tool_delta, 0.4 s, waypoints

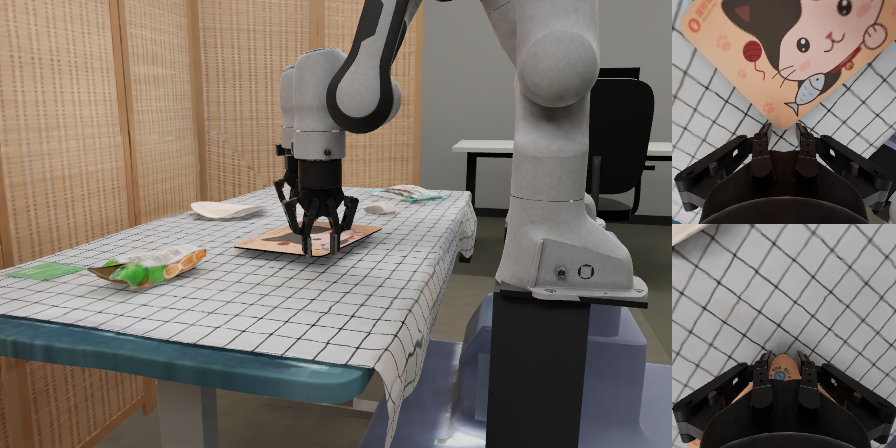R -74 249 1303, 2 100 6, 96 -3 28, 38. L -27 246 997, 0 100 0, 95 0 30, 38. Camera 286, 0 20 98, 100 0 0

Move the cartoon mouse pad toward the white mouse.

R519510488503494495501 L574531489500500497501
